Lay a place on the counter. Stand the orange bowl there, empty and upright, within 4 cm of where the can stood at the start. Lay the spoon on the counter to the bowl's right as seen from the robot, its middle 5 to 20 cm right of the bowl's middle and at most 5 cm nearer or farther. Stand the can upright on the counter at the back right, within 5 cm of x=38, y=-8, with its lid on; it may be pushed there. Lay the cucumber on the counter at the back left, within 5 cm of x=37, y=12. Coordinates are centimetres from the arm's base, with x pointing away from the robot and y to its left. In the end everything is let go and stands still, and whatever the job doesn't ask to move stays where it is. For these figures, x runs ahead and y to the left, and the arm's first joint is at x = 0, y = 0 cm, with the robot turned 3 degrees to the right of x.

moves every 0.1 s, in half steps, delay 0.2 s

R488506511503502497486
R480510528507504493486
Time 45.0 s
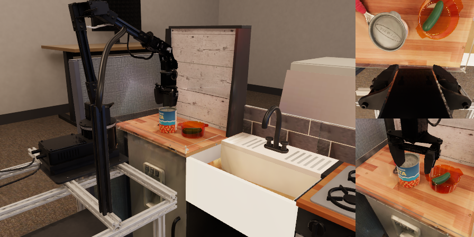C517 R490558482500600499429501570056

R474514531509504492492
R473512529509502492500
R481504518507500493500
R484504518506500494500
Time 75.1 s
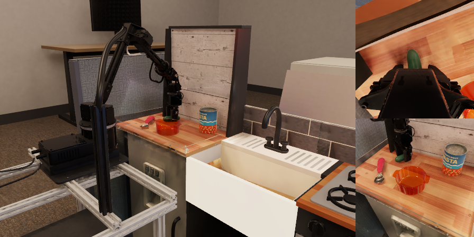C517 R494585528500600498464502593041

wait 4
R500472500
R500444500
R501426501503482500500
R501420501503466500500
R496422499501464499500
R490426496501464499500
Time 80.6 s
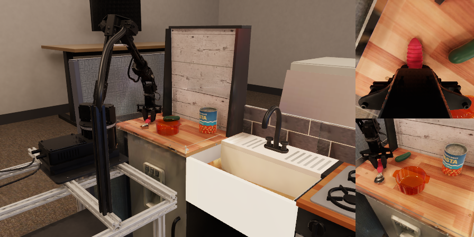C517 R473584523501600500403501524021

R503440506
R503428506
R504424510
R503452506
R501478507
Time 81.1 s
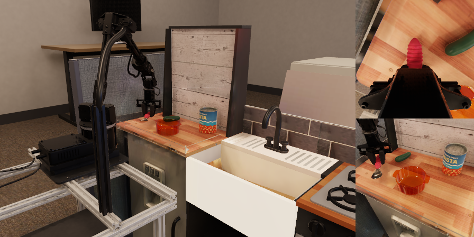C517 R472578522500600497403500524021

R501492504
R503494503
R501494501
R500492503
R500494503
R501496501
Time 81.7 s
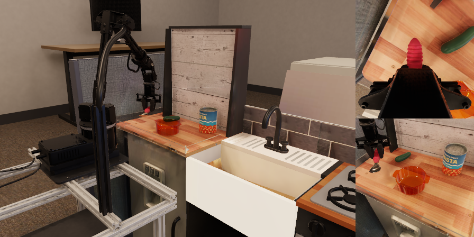C517 R472574523500600498403500524021

hold
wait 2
R520494481500502500490
R539490460500506500490
R551490446500510500490
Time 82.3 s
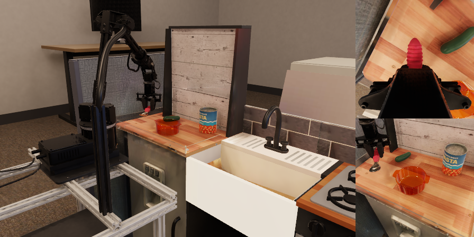C517 R472573523500600499403501523021

R556498435497514500490
R558498436500516500490
R535500461500510500490
R536502460500510500490
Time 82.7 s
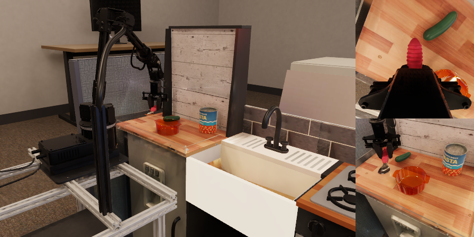C517 R480571515500600498404500528021

R542504448499510501490
R549504442500510500490
R539504457500510500490
R536504457500512500490
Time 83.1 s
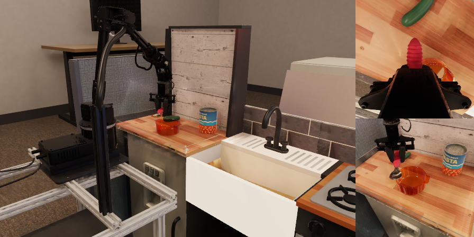C517 R486571508499600497405500532021

R543504447500510500490
R549504442500512500490
R555504436501516499490
R552504436501516499490
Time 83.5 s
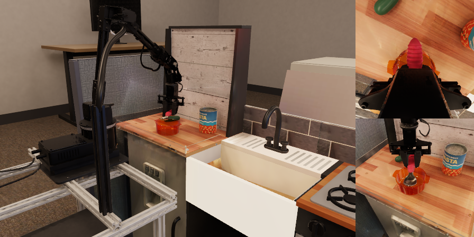C517 R495570498499600498408500539021

R541504450500514500490
R538512455500516500490
R543520453500516500490
R542528454500518500490
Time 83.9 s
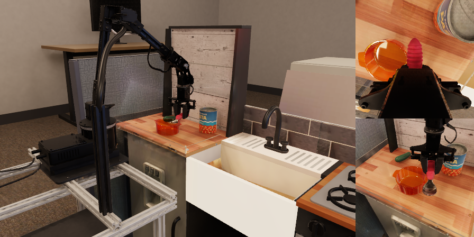C517 R504570488499600498412500547021

R535532455500518500490
R526536467500518500490
R522536474500518500490
R510526485500510503490
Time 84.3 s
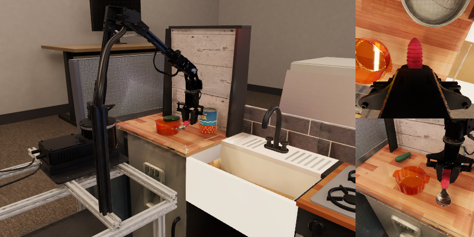C517 R510574481500600499417500556021

R502524487500510503490
R499526487500512500490
R497526489500512500490
R497524491499510501490
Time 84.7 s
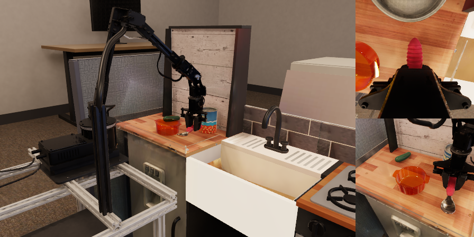C517 R513578478500600500421501561021

R499524493499512501490
R497524494500512503490
R496518496500508503490
R497518494499510501490
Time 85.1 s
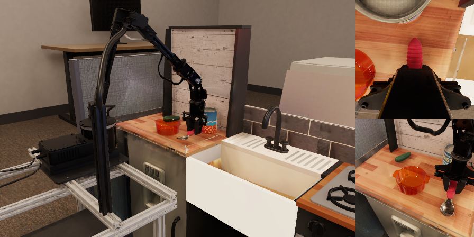C517 R514581477501600500426501567021

R497520494500514500490
R496520496499510501490
R496514496499504501514
R497508497500502500513
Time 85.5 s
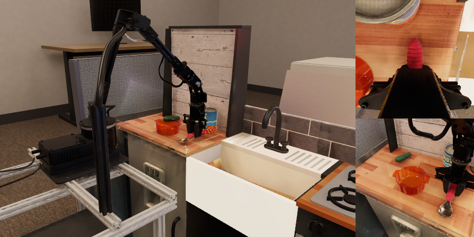C517 R514583477501600500430501572021

R497506497501502501509
R497508497
R497506497
R497506497
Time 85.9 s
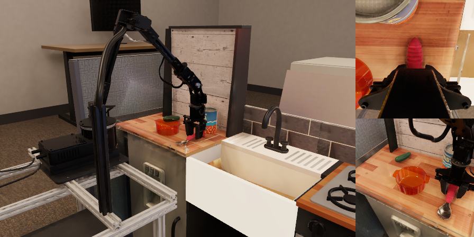C517 R514584477501600500431501573032

R497504497
hold
hold
hold
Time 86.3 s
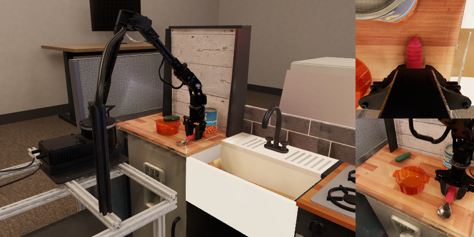C517 R513584476500600499431501573032

hold
R503470503
R507440504
R507408504
R510384504
R510396504502500493500
R508418503502500493500
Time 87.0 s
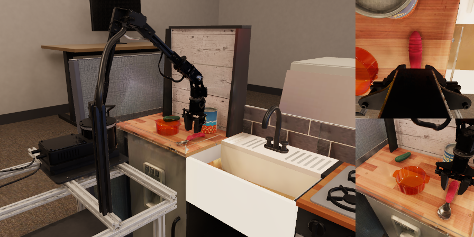C517 R512575476496600498432499573032

R504456501
R503480503
R501492501
R501494501
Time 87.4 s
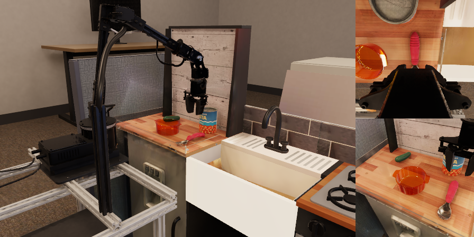C517 R513563477499600499432500573032

R501494501
R500494500
R500494500
R500496500
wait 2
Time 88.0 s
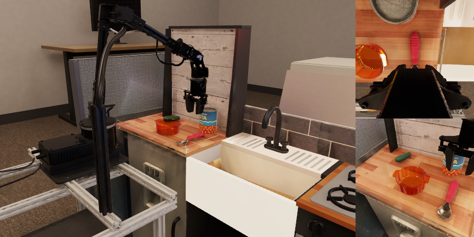C517 R513563477499600499432500573032

hold
hold
hold
hold
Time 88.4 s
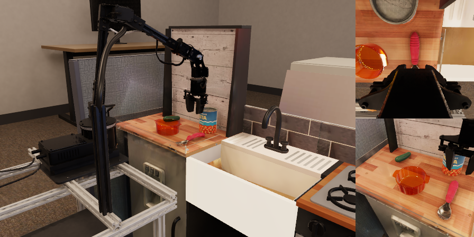C517 R513562477499600499432500573032

hold
hold
hold
hold
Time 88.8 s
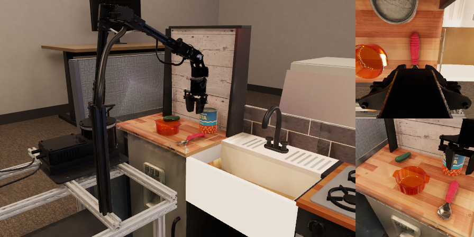C517 R513562477499600499432500573032

hold
hold
hold
hold
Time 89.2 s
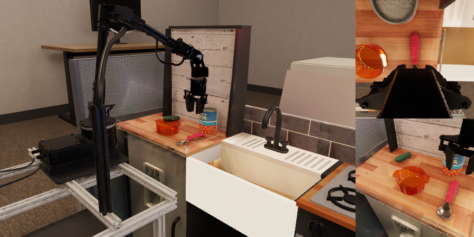C517 R513562477499600499432500573032

done
